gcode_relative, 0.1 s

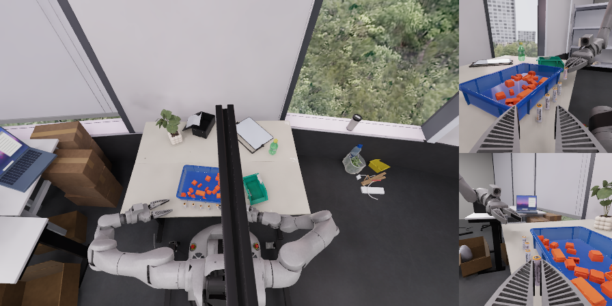R 411 31 83, 32 92 -20, 95 -32 3, 9. L 412 342 97, 40 -88 -27, -91 -41 0, 59. Camera -92 4 1378, 57 -2 -82, -1 -100 2

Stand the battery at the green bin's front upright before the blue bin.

T1 G91 G1 X-3.5 Y1.5 Z-5.0 A0.7 B0.4 C-0.2 S4.5
T2 G91 G1 X0.0 Y0.0 Z0.0 A0.0 B0.0 C0.0 S59.4
